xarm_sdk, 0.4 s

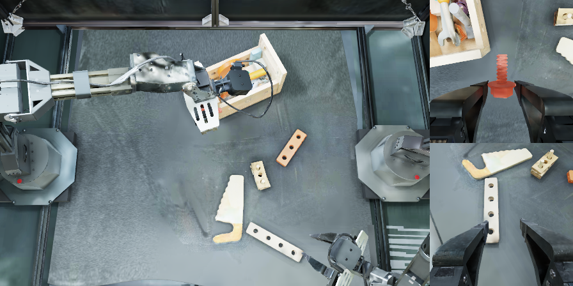R -211 -215 92, 41 69 -60, 86 -51 1, 39. L 97 25 156, 4 -16 -99, -97 -25 0, 32. Camera -241 5 1034, 29 0 -96, -1 -100 0
right.set_servo_cartesian([-211.2, -215.2, 92.5, 179.5, -52.8, 60.0])
right.set_gripper_position(550)
left.set_servo_cartesian([97.3, 25.1, 156.3, 179.8, -9.5, -75.3])
left.set_gripper_position(451)

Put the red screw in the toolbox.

right.set_servo_cartesian([-211.2, -215.1, 92.4, 179.4, -52.8, 60.2])
right.set_gripper_position(559)
left.set_servo_cartesian([178.6, -8.1, 164.3, 179.7, -15.2, -120.9])
left.set_gripper_position(0)
